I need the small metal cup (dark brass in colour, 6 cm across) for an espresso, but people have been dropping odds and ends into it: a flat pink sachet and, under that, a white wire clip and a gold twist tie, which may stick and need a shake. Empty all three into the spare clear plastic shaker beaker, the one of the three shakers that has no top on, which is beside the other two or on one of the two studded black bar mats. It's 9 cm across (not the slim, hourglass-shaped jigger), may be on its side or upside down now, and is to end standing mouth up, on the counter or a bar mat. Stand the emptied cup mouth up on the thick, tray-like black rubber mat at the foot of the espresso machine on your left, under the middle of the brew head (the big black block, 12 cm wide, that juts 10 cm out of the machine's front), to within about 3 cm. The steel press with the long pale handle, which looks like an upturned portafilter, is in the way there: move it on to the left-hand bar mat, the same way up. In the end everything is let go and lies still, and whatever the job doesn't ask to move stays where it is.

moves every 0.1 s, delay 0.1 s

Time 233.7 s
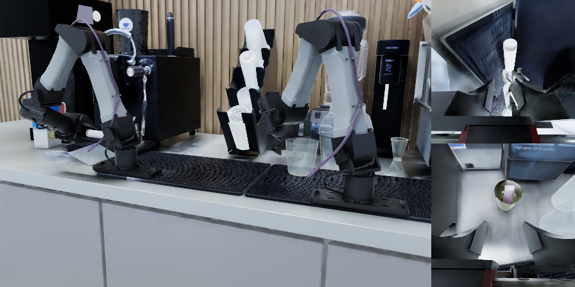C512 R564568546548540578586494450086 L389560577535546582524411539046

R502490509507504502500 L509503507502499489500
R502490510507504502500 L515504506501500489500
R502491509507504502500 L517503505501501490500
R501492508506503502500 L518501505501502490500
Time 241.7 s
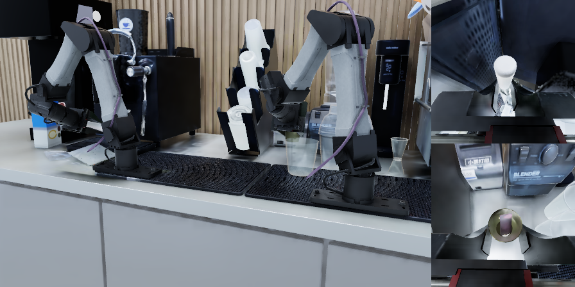C512 R564552550548538579585500448055 L396553579543542580525409534026

R489498451497505498490 L561505473495511493490
R490499451498505497490 L560507474494510492490
R490499452499505497490 L558507474494510492490
R489500452500505497490 L556507473494509493490
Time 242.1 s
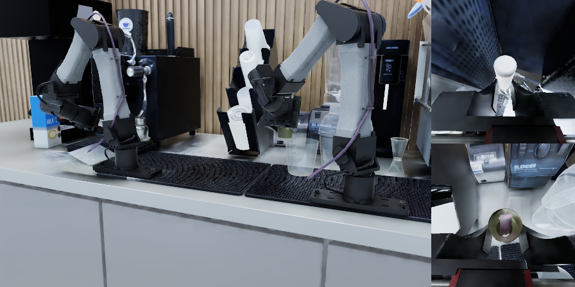C512 R556547539547539579586501449055 L410552574550542576530410530026

R488503454501505497490 L556507473493509492490
R487503457502505496490 L556507472493509492490
R483507464502505496490 L555508472493510492490
R479507472504505496490 L554508471492509492490
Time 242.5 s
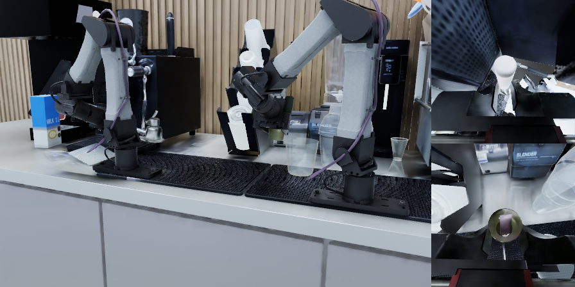C512 R547547527545539580587502451055 L424552569557542571533410527026

R475513484504506495490 L553508471492509492490
R474523490502506493490 L552508471492509492490
R488520493501505492490 L537508478492506492490
R490519497502505492490 L536509478492506492490
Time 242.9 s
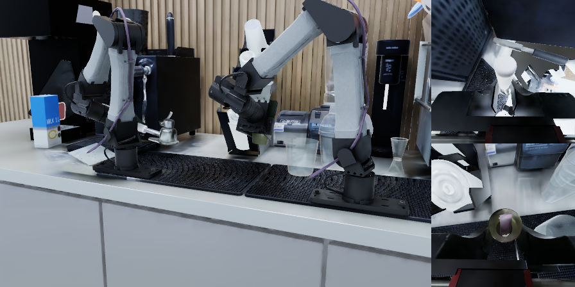C512 R534550523545539580586505450055 L439552563564542564535410524026

R488518501502505493490 L538508478492506493490
R481524506503503493490 L546509473492509493490
R482529505503502493490 L548508472492510493490
R495529500502502492490 L544510475492510493490
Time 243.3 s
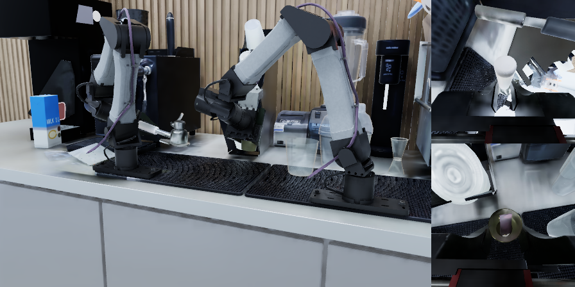C512 R526556526547539579585506447055 L450552558570541558537409521026

R502527499502502492490 L542510478493510494490
R507523496502501492490 L540512484496512496490
R508522496502500492490 L538513490500514499490
R509518495502500492490 L528522493499512499490
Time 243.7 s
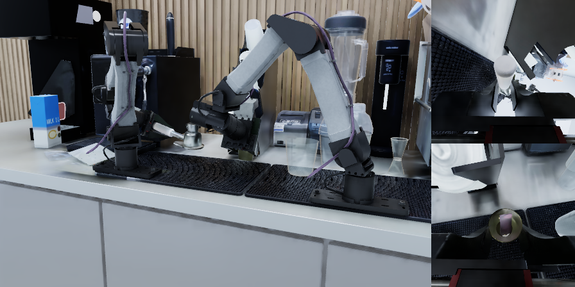C512 R524563526548540578584504446055 L466553551581539544537408513026

R510516494502500491490 L517529496498507500490
R511513494501500491490 L507529499496502501490
R511512494501500490490 L503528498496500501490
R512512493501500490490 L501526497497500502490
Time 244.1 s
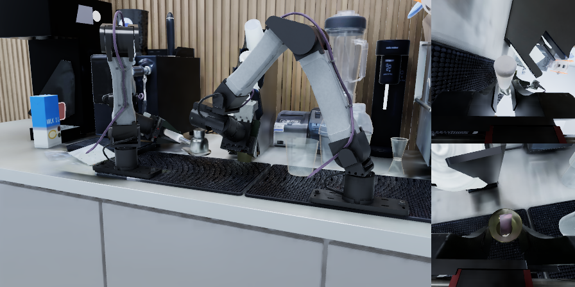C512 R524564527548540579584505446055 L471557550585538538536407510026

R512512493501500490490 L500527495495499502490
R510510494501500491490 L500525493494499501490
R506505497501500494490 L501523492494499501490
R503500499 L501522491493499501490
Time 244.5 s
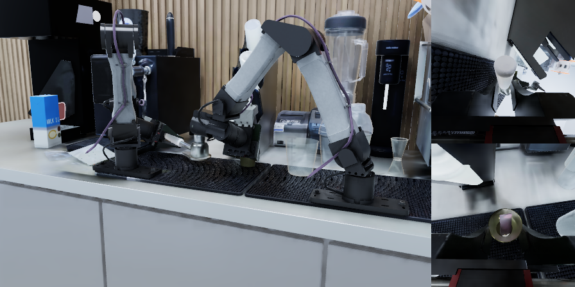C512 R526567525550536579585499447055 L471561551585538537536407511026

R502499500 L501522489492499501490
L501522487491499501490
R501501499 L502521487491499501490
R501501498 L501519487492500501490
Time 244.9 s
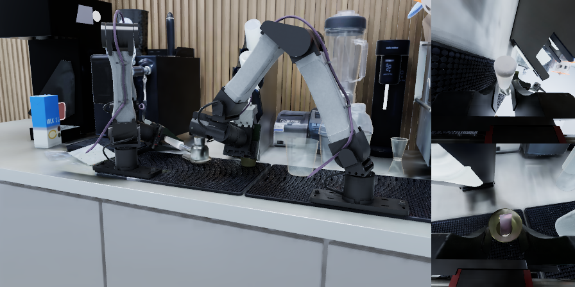C512 R526566525551534579584500446055 L471563551585538537536407512026

R501501498 L501516489493500501490
R501501498 L501515489493500501490
R501501499 L501514490494500502490
L501514490494500502490
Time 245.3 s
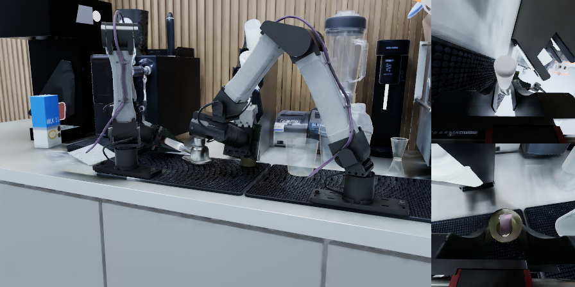C512 R527566525551534579584500446055 L471565550585538536535408515026

L501513491495500502490
L500510493497500502490
L500506496
L500503499
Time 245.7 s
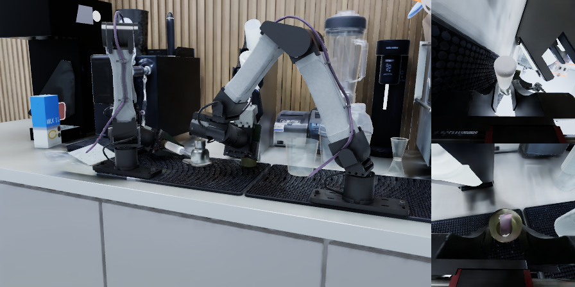C512 R527567525551534579584499446055 L471567548585540534536408519026

L499503499
L499503499
L500503499
L500503499
L499502499
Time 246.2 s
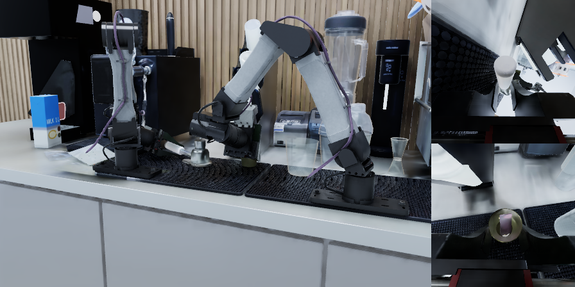C512 R527567525551534579584499446055 L471567548585540534536408518026

L499503499
L499502499
L499502499
L499502499
L499502500
L499502500
L499502500
L499502500
L499502500
L499502500
L499502500
R499500500500500501533 L499502500499499501520
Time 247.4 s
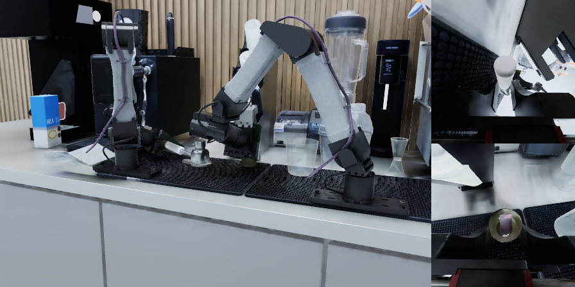C512 R527567525551534579584499446055 L471567548585540534536408517026

R499500500500500501533 L499502500499499501520
R500500500500500501529 L500502500499499501518
L499501502
L499501502
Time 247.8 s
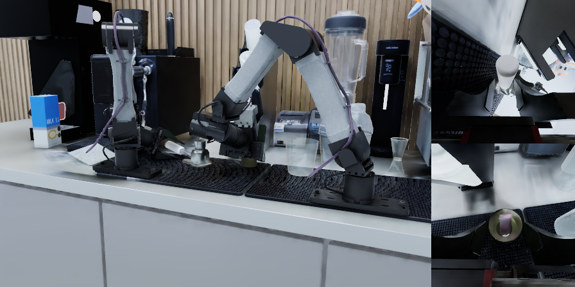C512 R527567525551534579584499446086 L471567547585540534536408518045

L499501502
L499501502
R504498493499502499500 L499501493498501501500
R508497486498503497500 L498502483496504500500
R503491476498503497500 L493499478497505500500
R495487470499503497500 L487496477497505500500
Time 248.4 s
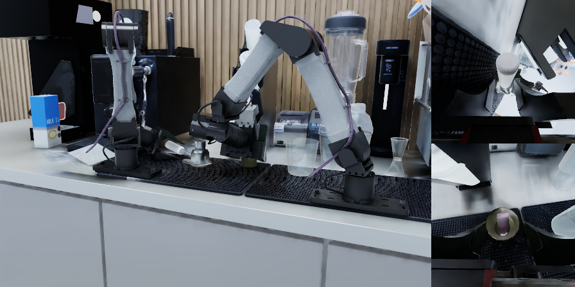C512 R528566523552535578584497445086 L471567546586540533536408517045

R487481468497500499500 L483492478498505500500
R486478467495498499500 L481489480500505500500
R495482475495498498500 L487489484501506499500
R507473481494499499500 L490483488502504499500
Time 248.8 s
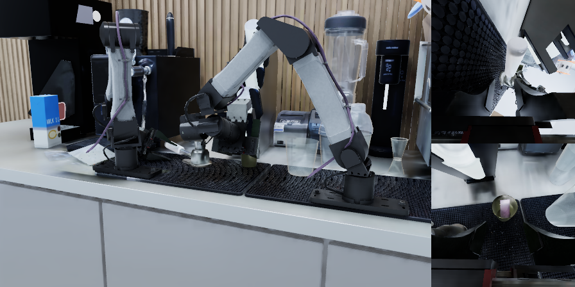C512 R521561515549537579585497448086 L464567542585543532538410520045

R516463486494499501500 L490479492501501500500
R519455488495499504500 L488477497501498500500
R526452489494498503500 L493475500505500503500
R532458489492498500500 L500475499508502506500
